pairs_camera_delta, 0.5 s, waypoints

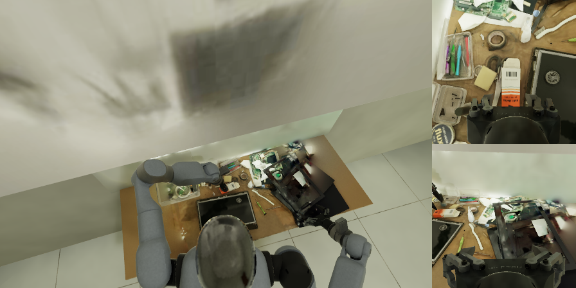R 479 338 1206, -33 -29 90, 91 -35 22, 102. L 60 259 1430, 31 38 87, 40 78 -48, 62. Camera 1389, -2 -57 -82

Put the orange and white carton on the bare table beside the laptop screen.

L: position x=+15 y=+22 z=+38 rotation rx=-0.2 ry=+0.0 rz=+0.1 grip=+1
